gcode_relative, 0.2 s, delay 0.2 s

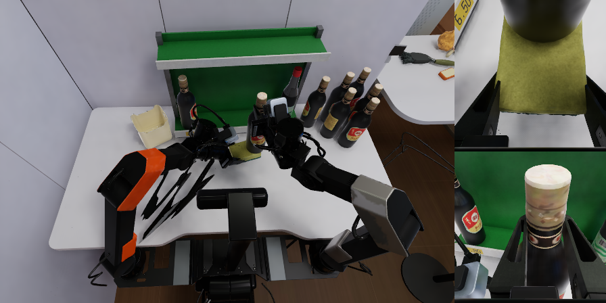R 352 -94 314, 97 25 -8, 25 -97 2, 27. L 332 -45 102, 27 -80 -54, -95 -32 0, 63. Camera -131 23 838, 54 -3 -84, -2 -100 2

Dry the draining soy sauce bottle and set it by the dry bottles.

T1 G91 G1 X3.1 Y-10.2 Z2.5 A0.2 B0.1 C0.6 S0.0
T2 G91 G1 X0.1 Y-0.4 Z3.8 A0.0 B0.0 C0.0 S23.5
